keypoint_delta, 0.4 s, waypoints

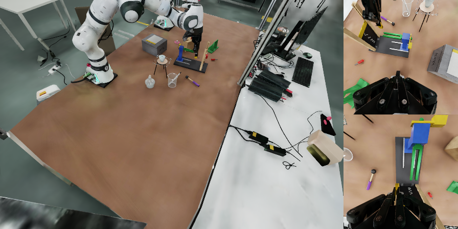R 255 728 1132, 18 98 -7, 32 1 95, 7. L 189 684 1388, -6 94 -34, -99 0 16, 0. Camera 876, 5 81 58, 100 -7 0

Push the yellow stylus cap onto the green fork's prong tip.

R520486543492502512488502499 L500500500500500500500500500
